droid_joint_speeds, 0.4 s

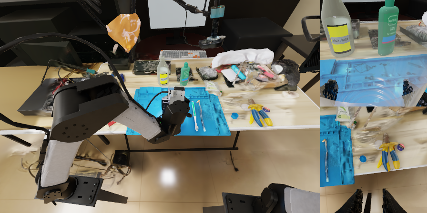R joints -14 78 100 -83 -6 -12, 283 -359 312, 48 -1 -88, -2 -100 0, 23. L joints -57 129 62 52 -55 -11, 388 -41 77, 99 -3 -16, -3 -100 -2, 68. Camera -23 -31 511, 62 10 -78, 10 -99 -5

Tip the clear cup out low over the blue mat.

[0.00, 0.00, 0.00, 0.00, 0.00, 0.00, 0.75, 0.00, 0.00, 0.00, -0.01, -0.01, 0.00, 0.32]
